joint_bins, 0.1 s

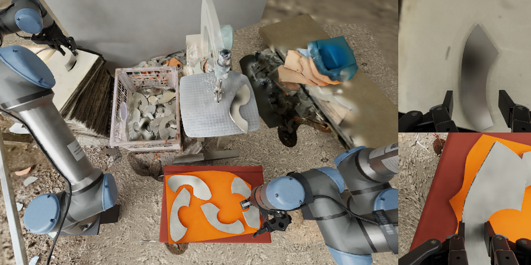R joints 14 -88 -131 -52 90 -98, 37 -141 192, 0 0 -100, -36 93 0, 23. L joints -67 -134 -60 -76 90 -155, 768 730 221, -1 1 -100, 5 100 1, 54. Camera -9 68 967, 40 -1 -92, -1 -100 0

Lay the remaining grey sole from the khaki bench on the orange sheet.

128 125 127 132 128 128 0 128 128 126 130 128 128 160
